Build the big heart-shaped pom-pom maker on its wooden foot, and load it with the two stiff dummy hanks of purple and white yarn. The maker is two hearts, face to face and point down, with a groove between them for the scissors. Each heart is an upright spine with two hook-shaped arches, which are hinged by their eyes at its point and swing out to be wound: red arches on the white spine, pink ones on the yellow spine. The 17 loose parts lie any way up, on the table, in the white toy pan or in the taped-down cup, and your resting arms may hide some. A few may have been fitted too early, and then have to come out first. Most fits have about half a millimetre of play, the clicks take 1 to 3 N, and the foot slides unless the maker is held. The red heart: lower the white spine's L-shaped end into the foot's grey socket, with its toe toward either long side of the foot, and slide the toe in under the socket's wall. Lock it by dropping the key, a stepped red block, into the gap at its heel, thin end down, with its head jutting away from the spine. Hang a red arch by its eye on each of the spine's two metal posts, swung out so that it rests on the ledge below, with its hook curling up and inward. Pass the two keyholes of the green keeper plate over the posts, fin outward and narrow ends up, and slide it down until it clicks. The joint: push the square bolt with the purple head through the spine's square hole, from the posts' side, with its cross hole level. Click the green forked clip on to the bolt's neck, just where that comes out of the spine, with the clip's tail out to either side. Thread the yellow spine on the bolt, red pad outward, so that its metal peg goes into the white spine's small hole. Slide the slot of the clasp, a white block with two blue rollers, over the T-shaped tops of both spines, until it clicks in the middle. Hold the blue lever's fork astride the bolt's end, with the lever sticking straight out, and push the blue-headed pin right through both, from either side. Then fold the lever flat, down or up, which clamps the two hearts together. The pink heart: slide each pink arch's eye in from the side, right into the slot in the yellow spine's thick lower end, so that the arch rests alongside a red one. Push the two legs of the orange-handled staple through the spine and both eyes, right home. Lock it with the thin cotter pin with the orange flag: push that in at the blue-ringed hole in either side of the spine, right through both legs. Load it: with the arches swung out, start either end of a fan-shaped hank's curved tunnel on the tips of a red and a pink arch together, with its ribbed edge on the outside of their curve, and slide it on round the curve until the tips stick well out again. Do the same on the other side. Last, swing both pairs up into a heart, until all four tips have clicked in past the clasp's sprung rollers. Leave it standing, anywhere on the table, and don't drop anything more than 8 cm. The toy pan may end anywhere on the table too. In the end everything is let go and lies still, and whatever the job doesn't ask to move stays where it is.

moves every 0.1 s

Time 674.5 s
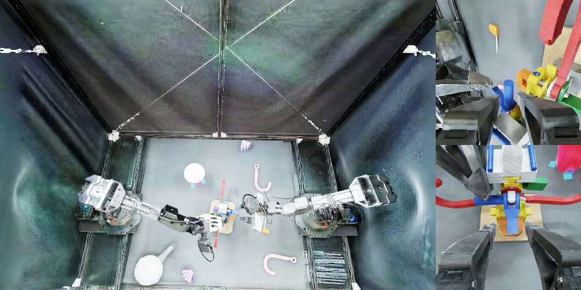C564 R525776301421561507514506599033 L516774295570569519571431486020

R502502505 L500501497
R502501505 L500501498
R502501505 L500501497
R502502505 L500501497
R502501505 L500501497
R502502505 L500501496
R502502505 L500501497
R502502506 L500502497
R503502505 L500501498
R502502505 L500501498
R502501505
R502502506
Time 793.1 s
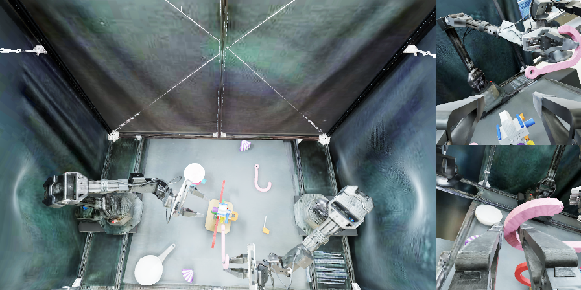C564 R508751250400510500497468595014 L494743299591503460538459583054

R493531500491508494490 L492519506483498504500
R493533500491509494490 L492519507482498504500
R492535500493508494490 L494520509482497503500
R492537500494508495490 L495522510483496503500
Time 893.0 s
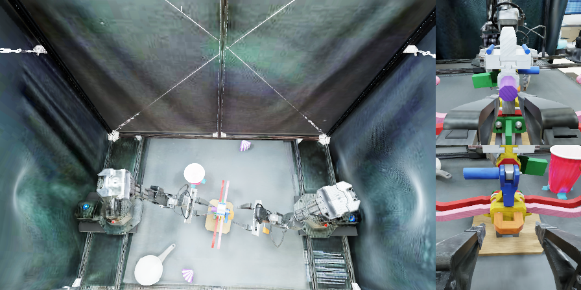C564 R523788302405527518518500598057 L502777304598503482518499598019

R524477492502498497495
R520482478502491492500
R514491466501486488500
R510500461500483486500
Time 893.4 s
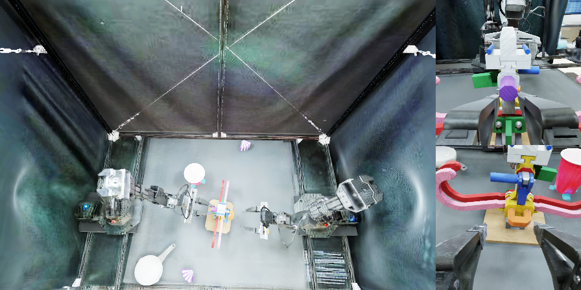C564 R530781294407536508507495600054 L502777304598503482518499598019

R508503458500481486500
R507503458501480487500
R507503459502480488500
R509503461504480489500
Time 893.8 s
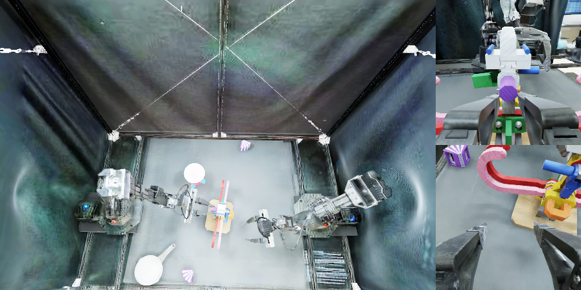C564 R533784281415551488483494598054 L502777304598503482518499598019

R512505463504480489500
R514505465505480489500
R515505467506480489500
R516504471506481489500
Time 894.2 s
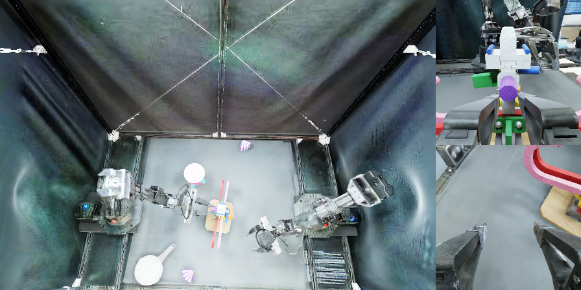C564 R539786269428564474459491591054 L502777304598503482518499598019

R517505474507482488500
R518505478508482488500
R519505482509482489500
R520505487511482489500
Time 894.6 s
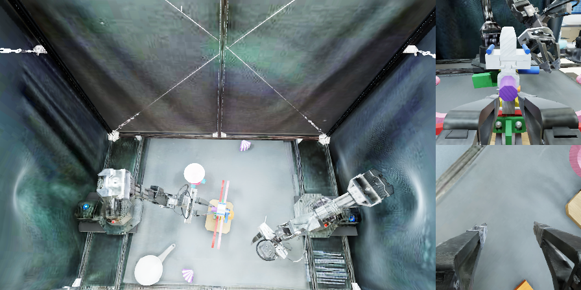C564 R545789263443575467441490580054 L502777304598503482518499598019

R520505490511483489500
R519505494511484489500
R519504496512484489500
R519505500513485488500
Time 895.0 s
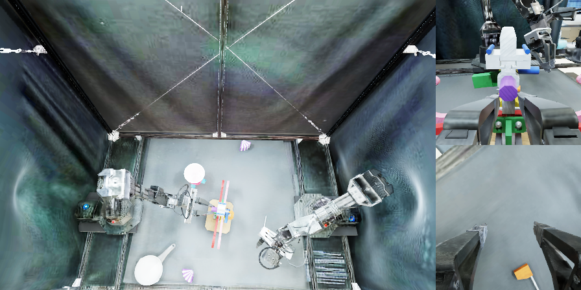C564 R553792262460586469425489566054 L502777304598503482518499598019

R518506504514485488500
R517506508515486488500
R515504511515487488500
R514503514516488488500
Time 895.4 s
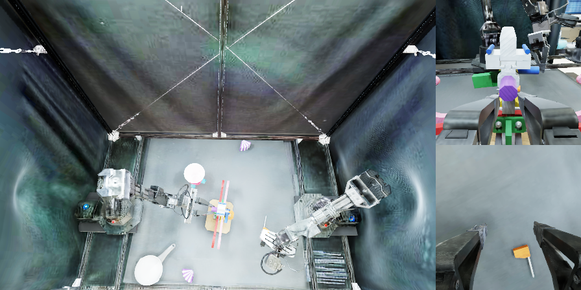C564 R561794266480596482413491548054 L502777304598503482518499598019

R513502516517488488500
R510501519517489489500
R508500521518490489500
R504500522519491489500
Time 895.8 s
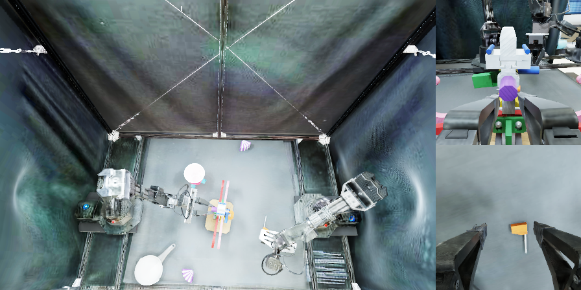C564 R565795273494600501407494536054 L502777304598503482518499598019

R502501521518491490500
R501501515512494493500
R498504510509496495500
R495506506507497496500
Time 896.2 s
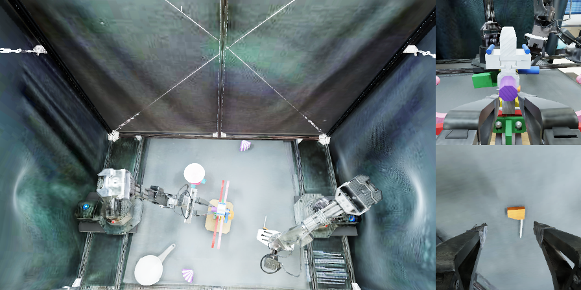C564 R565797279502599516404497529054 L502777304598503482518499598019

R494508505506497497500
R495507504504498497500
R496506504504498498500
R495505504504499498500
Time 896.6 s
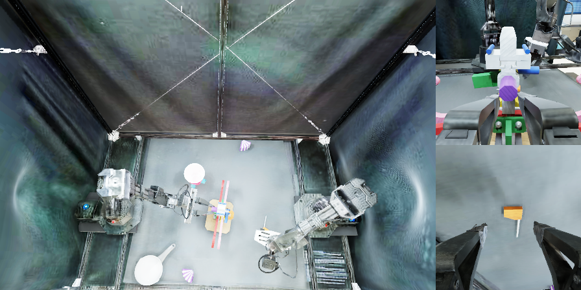C564 R564799281504598521404498527054 L502777304598503482518499598019

R495506504504499498500
R495505504504499498500
R497503503
R498500501
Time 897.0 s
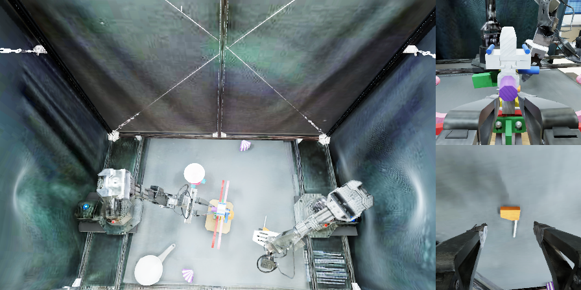C564 R563801282505597525403499525054 L502777304598503482518499598019

hold
hold
hold
hold
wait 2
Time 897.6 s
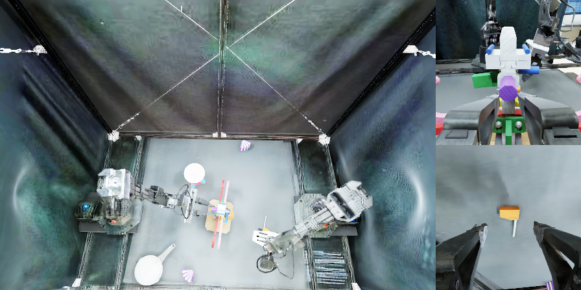C564 R563801282506597525403499525054 L502777304598503482518499598019

R500508505498501500500
R502514509497501500500
R503517512497501500500
R505513509
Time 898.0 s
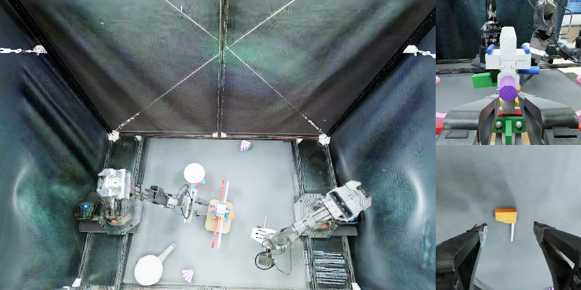C564 R562804284505597523404499526054 L502777304598503482518499598019

R505511506
R505511504
R506512504
R505512504
